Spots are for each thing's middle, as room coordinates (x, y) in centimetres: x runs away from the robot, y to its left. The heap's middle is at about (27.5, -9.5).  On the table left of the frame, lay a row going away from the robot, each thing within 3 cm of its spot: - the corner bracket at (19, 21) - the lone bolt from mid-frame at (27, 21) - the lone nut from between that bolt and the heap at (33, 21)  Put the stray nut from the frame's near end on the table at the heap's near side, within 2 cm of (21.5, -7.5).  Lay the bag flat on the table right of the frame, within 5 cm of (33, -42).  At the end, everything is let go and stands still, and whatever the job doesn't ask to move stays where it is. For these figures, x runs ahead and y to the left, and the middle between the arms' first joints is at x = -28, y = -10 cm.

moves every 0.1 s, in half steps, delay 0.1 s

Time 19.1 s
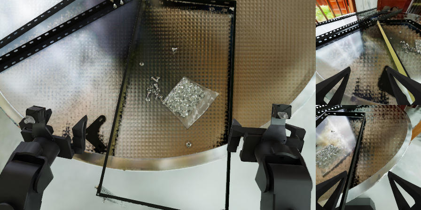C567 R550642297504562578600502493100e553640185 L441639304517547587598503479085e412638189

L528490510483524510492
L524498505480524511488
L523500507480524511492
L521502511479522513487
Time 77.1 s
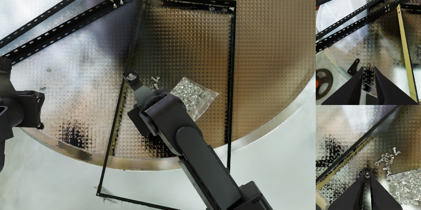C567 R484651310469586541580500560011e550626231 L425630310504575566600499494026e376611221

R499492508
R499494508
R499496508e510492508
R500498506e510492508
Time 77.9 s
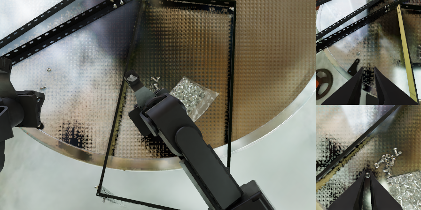C567 R484652310468585542580500560012e551626232 L425630310504575566600499494026e376611221

R500492504502500501514
R497492503
R494492504
R494492504
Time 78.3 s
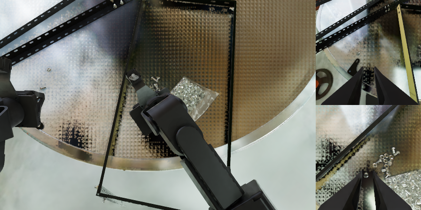C567 R485652311469585543581500559026e552625233 L425630310504575566600499494026e376611221

R495492502
R495492502
R495492502
R494492504
R494492504
R495492502
R495492502
R495492502
R495492502
R495492502
R495492502
R497492503
R495492502
R497494501
R497494503
R497494503
R497494501
R497494501
R497494503
R497494503
R497494501
R497494501
R497464512504500502500
R499434519506500500500
R513406542502492501518
R526392556494484504518
R558416574489488500529
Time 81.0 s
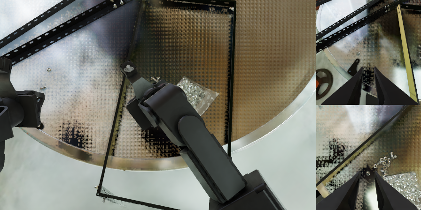C567 R484643312465586537576503565038e553621238 L425630310504575566600499494026e376611221

R579456570482492497520
R559492542484500496510e541444543
R555498540484498496520e539438542
R552494537483486493520
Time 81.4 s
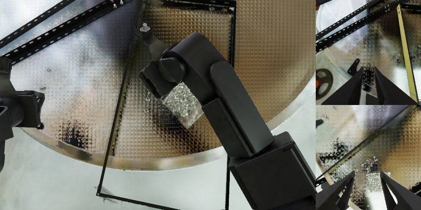C567 R493633322462589524570511571066e558609250 L425630310504575566600499494026e376611221

R551488545487496495511
R545500534488498497520
R538516522486496498519e516448528
R535516519486500498510e517448527
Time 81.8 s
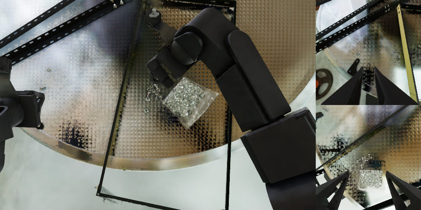C567 R499633327461591512563517575094e561599256 L425630310504575566600499494026e376611221

R533512514495502491500
R513514501
R503518493498500499500
R503520488e513488501
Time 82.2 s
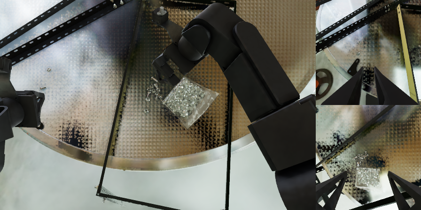C567 R502635328463593507563520575099e563593259 L425630310504575566600499494026e376611221

R504518491496502498500e516482504
R516514493499500493500
R506498502
R503494503
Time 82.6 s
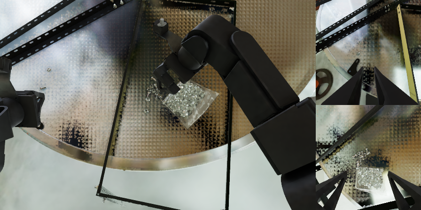C567 R503640326464593504563522574099e565593259 L425630310504575566600499494026e376611221

R503494503e508486506
R505496504e508486506
R510492506
R504488506
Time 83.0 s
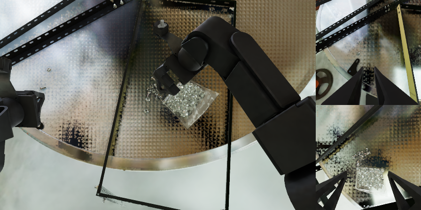C567 R502641325463593504564522574099e565592259 L425630310504575566600499494026e376611221

R504490506
R502490505
R504490506
R502490505
R504490506
R504490506
R504490506
R504490506
R502492505
R503492503
R499492502
R501494503
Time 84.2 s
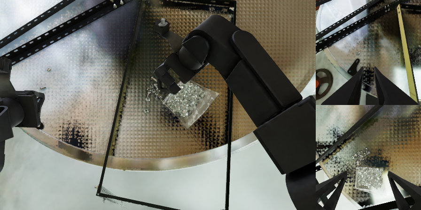C567 R503640326463593504564522574100e565591259 L425630310504575566600499494026e376611221

R501496503
R501496503
R501496503
R501496503
R501496503
R499496502
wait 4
R502512501
R503524503
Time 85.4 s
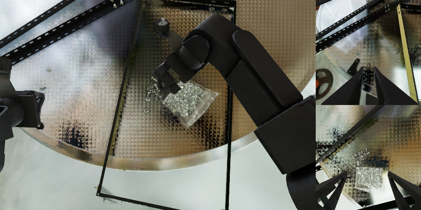C567 R503639326463593505564521574100e566591259 L425630310504575566600499494026e376611221

R504536502
R504544500494502498500
R500540496494502500500e491496507
R494538493e491496507
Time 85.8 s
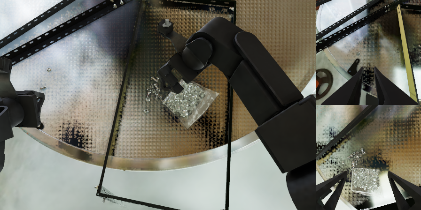C567 R505643328463593507564521574100e566591259 L425630310504575566600499494026e376611221

R493530491
R493524495
R488518488
R482518482
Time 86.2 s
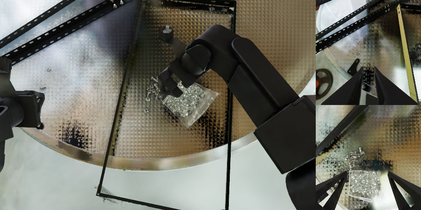C567 R505647327463593506565521573100e565591260 L425630310504575566600499494026e376611221

R479518478501498498500
R478518476502496494500
R479516478505494493500
R483516482510494491500
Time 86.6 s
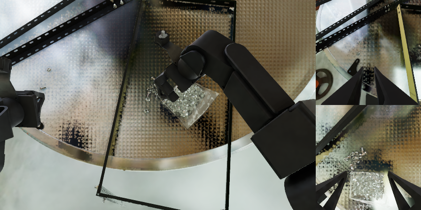C567 R503649326466594508565518574100e565592259 L425630310504575566600499494026e376611221

R488518482510494491500
R491520479508494490500e506504496
R494522482508496490500
R494520482509494489500
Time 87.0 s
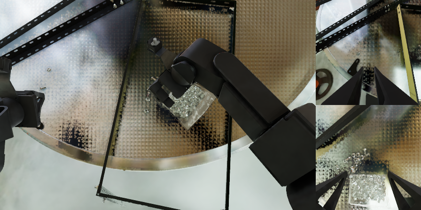C567 R501651324472595516565507576100e566593258 L425630310504575566600499494026e376611221

R496514483507492494500
R500516478502490494500
R509518478500492496500
R507516477498490499500
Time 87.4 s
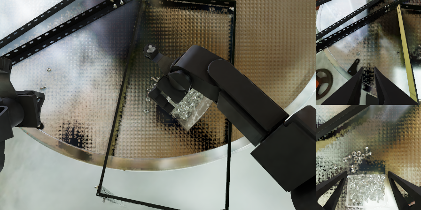C567 R501651323475595520562499579100e567593258 L425630310504575566600499494026e376611221

R509516478496492498500
R507518483
R503518488
R501516487
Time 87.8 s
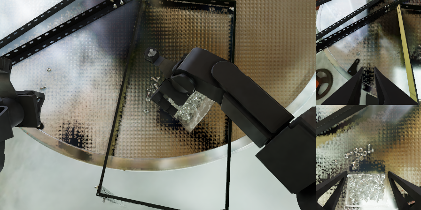C567 R502651322475595520559499581100e568593257 L425630310504575566600499494026e376611221

R501516487
R501516487
R501516487
R501516487
R501516487
R500516489
R502516490
R501514492
R501512492
R501510492
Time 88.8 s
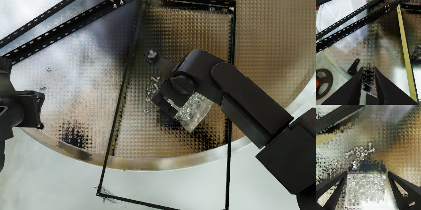C567 R502652321475595519558499581100e569593257 L425630310504575566600499494026e376611221

R500510494
R500510494
R500508494
R500510494
R502510494
R500510494
R502510494
R500508494
R502510494
R500510494
R501504498
R502498501
R502498501500500500460
R499498502499500502460
R501498503499500502460
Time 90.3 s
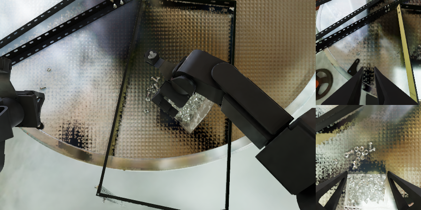C567 R502652321475595519558499581097e569593257 L425630310504575566600499494026e376611221

R501498503500500500460
R499498502500500500460
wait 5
R500478506499504502490
R501456513499508502490
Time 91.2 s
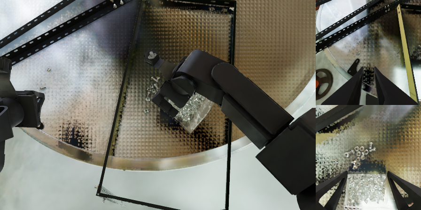C567 R502652321475595518558500582097e569593257 L425630310504575566600499494026e376611221

R502430527502510501490
R498402536507510505490
R506392544508512506490
R517402542507512505490
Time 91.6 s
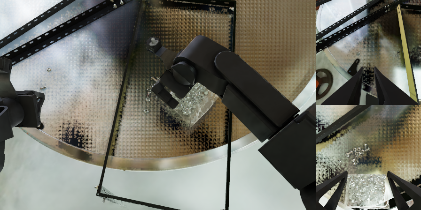C567 R504643324477596518564501577097e569590258 L425630310504575566600499494026e376611221

R542430539505512504490
R560446538505512504490
R561462532504512502490e535464499
R564472529504514502490e536466497
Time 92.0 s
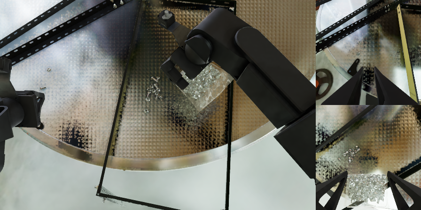C567 R510632329477595521568500573097e573585259 L425630310504575566600499494026e376611221

R570482529504512500490
R576492525502514501490
R561494521502512501490
R555486523503512503490
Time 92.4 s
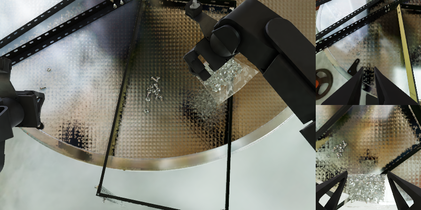C567 R524631333480595523574499567097e579580257 L425630310504575566600499494026e376611221

R560482527503512503490
R576482531503514503490
R565482527504514502490
R565484527504514502490
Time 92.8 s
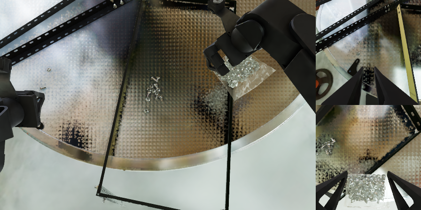C567 R535632336481595524579500562096e583579256 L425630310504575566600499494026e376611221

R563484526505512504460e519476497
R574480531505514504460e519474497
R570482525503512497460
R567496521501514498490
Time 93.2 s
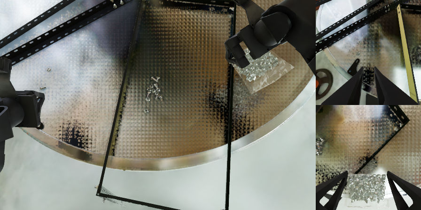C567 R547631339481594527583501556095e586576255 L425630310504575566600499494026e376611221

R564498524504512502490
R571496527504512502490
R574514520503512499490
R567532515503508499490
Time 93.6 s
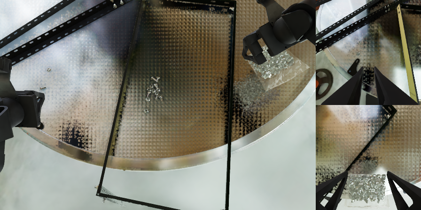C567 R557633342482594529585501552095e587575254 L425630310504575566600499494026e376611221

R540548503
R520552498
R500544496
R486536497
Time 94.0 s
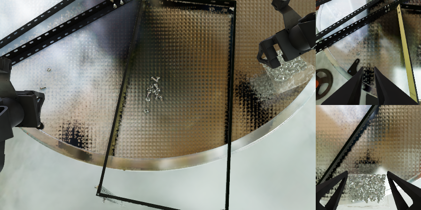C567 R567642343484594530588500548095e587575254 L425630310504575566600499494026e376611221

R481526503
R483512504
R486514503
R486516503
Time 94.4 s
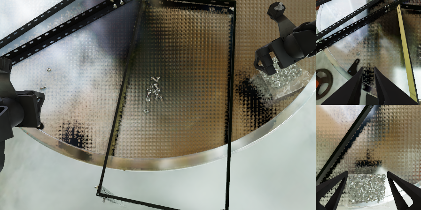C567 R567646342483594530587500549095e586577255 L425630310504575566600499494026e376611221

R486518503
R483516504
R483518504
R484518502
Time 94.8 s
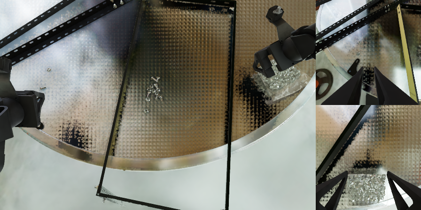C567 R567649342483594530587500549095e585578255 L425630310504575566600499494026e376611221

R484512502
R486506503500498500514
R485502505500498500506
R485502505500498500505
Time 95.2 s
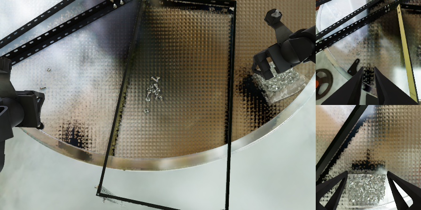C567 R567651342483594530587500549097e584579255 L425630310504575566600499494026e376611221

R485502505
R484500507
R483500504
R485500505
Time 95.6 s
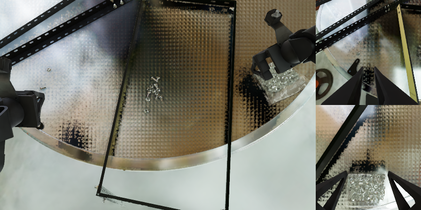C567 R567651342483594530587500549100e584578256 L425630310504575566600499494026e376611221

R483500504
R485500505
R483500504
R482500506
R482500506
R483500504
R483500504
R483500504
R485500505
R485500505
R483500504
R485500505
R483498504
R481484509
R476470516
R476454522
R469444528
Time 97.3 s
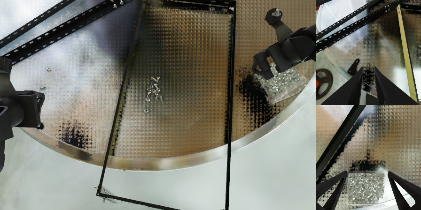C567 R568650342485595528587499548100e584578256 L425630310504575566600499494026e376611221

R467442517507498505500
R469444502508500508500
R477436477515502511500
R506440455518510509500
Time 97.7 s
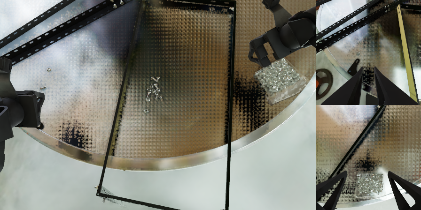C567 R563639344483593532588500547100e587576254 L425630310504575566600499494026e376611221

R503450445516504509500
R484450459516500509500
R475462481510498506500
R477482493505494504500
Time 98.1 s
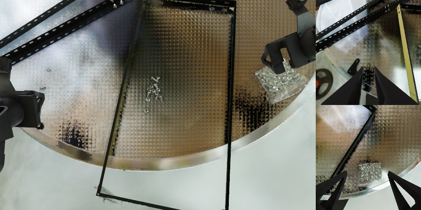C567 R566630336482589542591499541100e600578242 L425630310504575566600499494026e376611221

R492494499
Re498512495
Re498512495
hold
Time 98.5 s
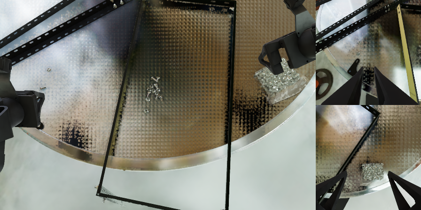C567 R564629335480588543591500542100e600579241 L425630310504575566600499494026e376611221

R495500502
R495500502
hold
hold
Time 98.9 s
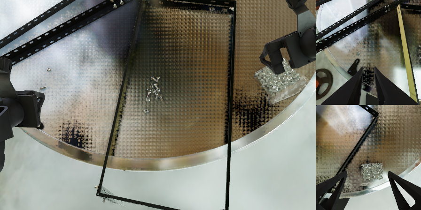C567 R565628335480588543591500542100e601579241 L425630310504575566600499494026e376611221

hold
hold
hold
hold
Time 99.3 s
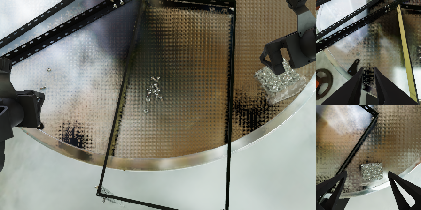C567 R565629335481588543591500542100e601579241 L425630310504575566600499494026e376611221

hold
hold
hold
hold
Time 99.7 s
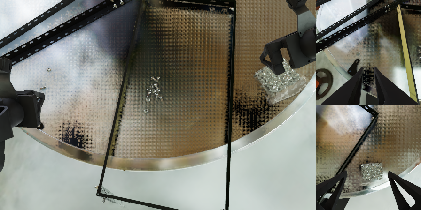C567 R565629335481588543591500542100e601579241 L425630310504575566600499494026e376611221

hold
hold
hold
hold
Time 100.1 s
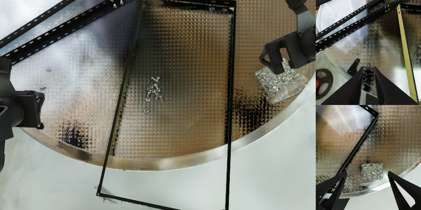C567 R565629335480588543591500542100e600580241 L425630310504575566600499494026e376611221

done
